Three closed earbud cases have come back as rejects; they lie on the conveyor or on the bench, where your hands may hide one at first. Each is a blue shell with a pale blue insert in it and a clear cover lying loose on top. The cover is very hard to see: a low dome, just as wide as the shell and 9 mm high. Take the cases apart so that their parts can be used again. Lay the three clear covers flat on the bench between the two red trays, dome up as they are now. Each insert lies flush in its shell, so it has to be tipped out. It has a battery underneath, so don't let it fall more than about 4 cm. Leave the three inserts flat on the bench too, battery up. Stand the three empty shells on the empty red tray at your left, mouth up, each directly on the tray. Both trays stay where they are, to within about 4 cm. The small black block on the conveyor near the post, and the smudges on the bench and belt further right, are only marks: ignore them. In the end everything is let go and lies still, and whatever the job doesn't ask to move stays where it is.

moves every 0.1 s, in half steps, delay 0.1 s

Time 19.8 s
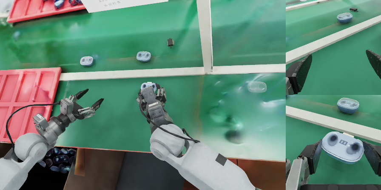C561 R447702356474547584595501530063e540685238 L398696351554537575581500441080e315649215

R430502508
R463502506
R468508505500498498490e489490530
R469512507e492486536
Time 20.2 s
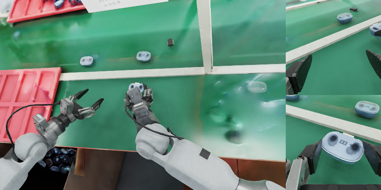C561 R436703357472547584595500532063e534685245 L398696351554537575581500441080e315649215

R464510504500496500490
R472508503
R481508505
R487510504e500488522
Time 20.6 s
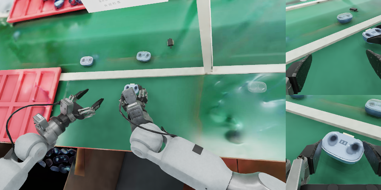C561 R429705358470547583594500534063e532684250 L398696351554537575581500441080e315649215

R494512503e510482523
R499514504
R496514503500498498490
R496516501
